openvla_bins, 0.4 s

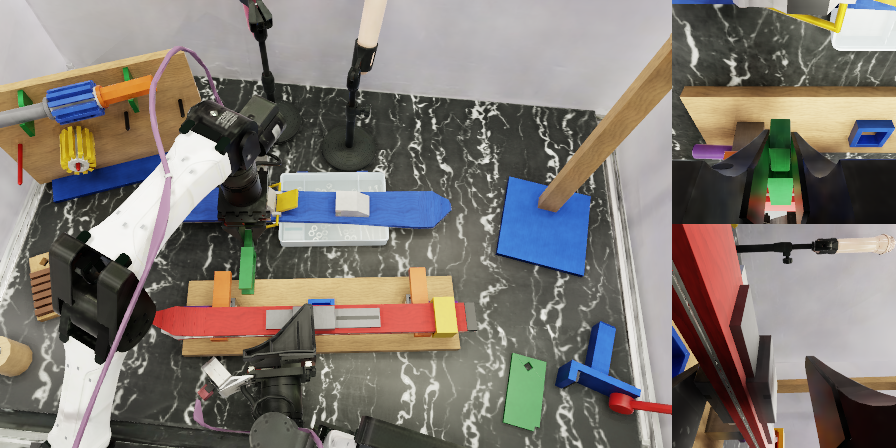R -52 148 788, -9 -89 45, 6 -45 -89, 68. L -144 19 852, -1 42 91, 100 -1 2, 14. Camera 893, 1 -41 -91

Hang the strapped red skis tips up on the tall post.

127 124 131 128 127 128 190 128 128 128 128 128 128 0
